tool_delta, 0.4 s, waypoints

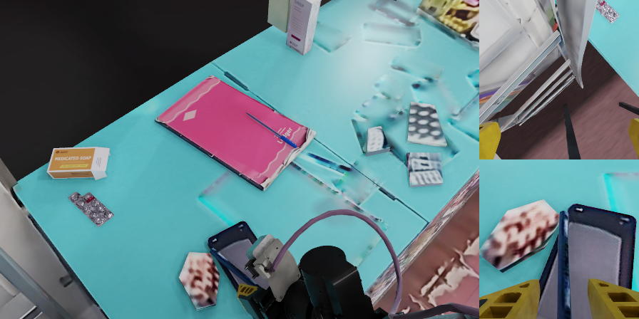R 23 663 271, -65 53 54, 64 0 77, 35. L -397 391 179, -2 90 43, 100 -1 6, 94. Camera 698, 0 79 61, 100 0 0

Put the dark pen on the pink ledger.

R490500506500501501499 L500500500
